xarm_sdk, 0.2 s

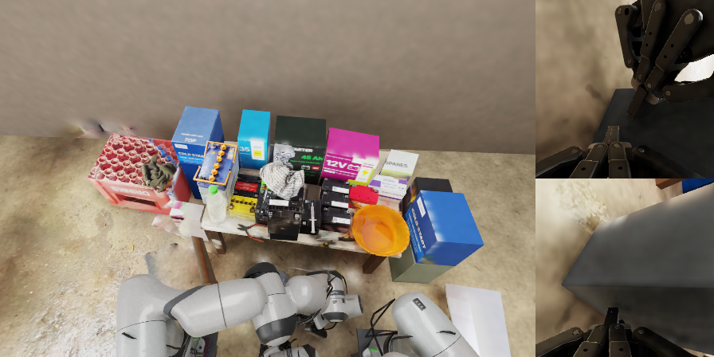R 122 15 69, 80 13 -59, 60 -12 79, 0. L 152 -14 51, -7 81 -59, 10 59 80, 0. Camera -87 36 1490, 55 4 -83, 6 -100 -1
right.set_servo_cartesian([121.6, 15.5, 68.9, 126.5, -9.9, 91.9])
right.set_gripper_position(2)
left.set_servo_cartesian([151.5, -13.5, 50.5, 126.2, -7.1, 179.8])
left.set_gripper_position(0)

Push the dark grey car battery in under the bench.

right.set_servo_cartesian([121.5, 15.5, 68.9, 126.5, -9.8, 91.9])
right.set_gripper_position(0)
left.set_servo_cartesian([149.8, -13.0, 50.4, 125.8, -7.2, 180.1])
